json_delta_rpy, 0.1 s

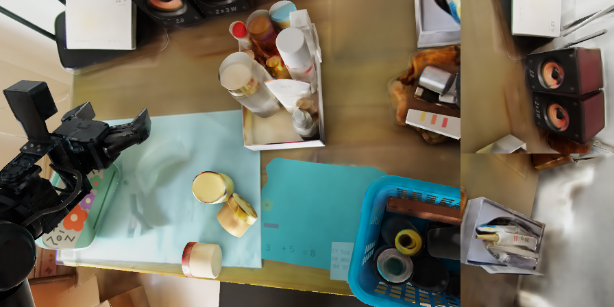R 468 -331 163, 80 23 -56, 28 -96 0, 107. L 422 206 155, 71 -11 -70, -14 -99 2, 107. Camera 290 -186 691, 10 35 -93, 4 -94 -35

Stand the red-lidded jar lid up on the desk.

{"left": {"position": {"x": -6.5, "y": -3.1, "z": 4.5}, "rotation": {"roll": 0.5, "pitch": 1.5, "yaw": 0.2}}}
